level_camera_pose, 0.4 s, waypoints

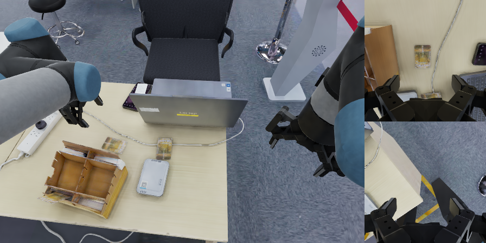R 222 399 198, 1 100 -1, 74 -1 -68, 85. L -292 549 428, 20 98 -6, 27 0 96, 85. Camera 719, -1 81 59, 100 1 0
R555600300501600499574499432085 L427637357520598494527500596085

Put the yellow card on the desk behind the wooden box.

done
